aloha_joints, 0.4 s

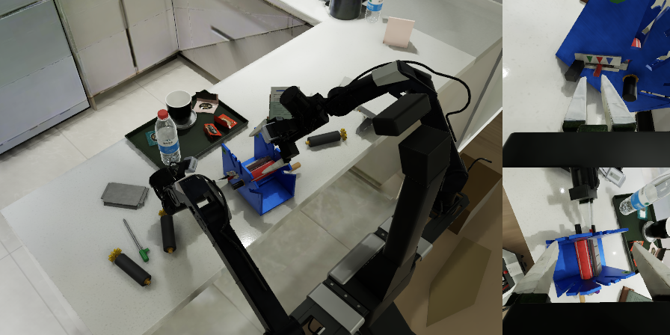R joints 43 119 -87 8 1 -39, 387 33 209, 51 53 -67, 86 -29 43, 98. L joints -9 155 -108 16 -69 22, 479 105 56, 1 -95 -31, -73 -22 64, 18. Camera -235 649 1148, 48 -45 -75, -69 -73 0
[-0.159, 2.712, -1.884, 0.274, -1.197, 0.389, 0.18, 0.751, 2.081, -1.511, 0.146, 0.012, -0.683, 0.99]

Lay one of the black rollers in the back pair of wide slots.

[-0.126, 2.716, -1.925, 0.371, -1.224, 0.446, 0.18, 0.751, 2.081, -1.511, 0.146, 0.012, -0.683, 1.00]
